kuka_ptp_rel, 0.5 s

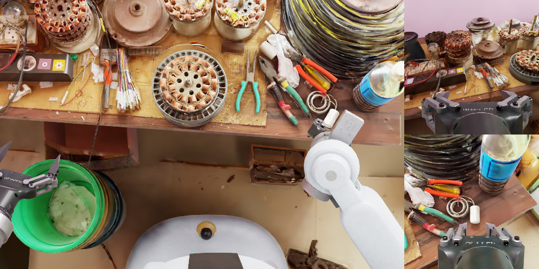R joints -76 56 8 125 90 -26 88, 363 -286 481, 41 -26 -87, -54 -84 -1, 38. L joints 129 -70 -75 -136 -27 29 30, 303 353 612, 79 -19 -58, -27 -96 -6, 102. Camera 142 16 1583, 19 0 -98, -2 -100 0

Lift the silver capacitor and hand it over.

R: PTP_REL {A1 1.80, A2 -2.21, A3 -2.99, A4 -5.36, A5 -1.03, A6 3.10, A7 -5.17}
R: GRIP(37.7)
